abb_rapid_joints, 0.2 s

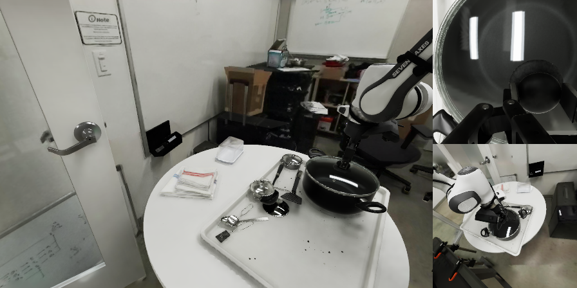R joints -11 33 -6 -125 11 160 -36, 529 -176 170, 4 -1 -100, -16 99 -2, 45. Camera 417 616 593, 61 -63 -48, -71 -70 1
MoveAbsJ [-11.3,32.7,-5.9,-125.1,10.6,160.1,-35.6], vmax, fine, tool0;
g_MoveTo 45.1;

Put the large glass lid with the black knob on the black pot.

MoveAbsJ [-11.6,33.8,-5.6,-124.9,11.0,161.3,-35.9], vmax, fine, tool0;
g_MoveTo 4.9;
